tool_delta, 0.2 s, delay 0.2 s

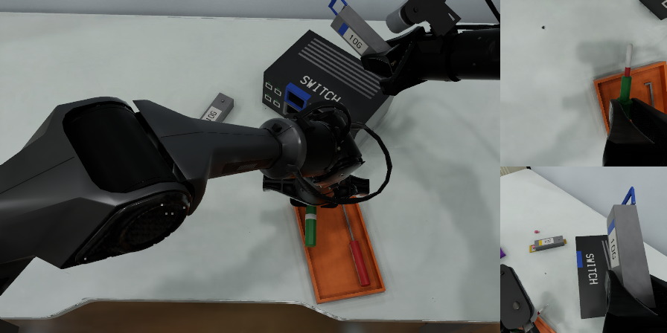R 183 500 450, -58 61 55, 69 1 72, 24. L 101 648 299, 6 98 18, 100 -5 -7, 15. Camera 707, 1 88 48, 100 -1 0

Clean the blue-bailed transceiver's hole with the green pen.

R501501501500500501476 L466517491507494480485
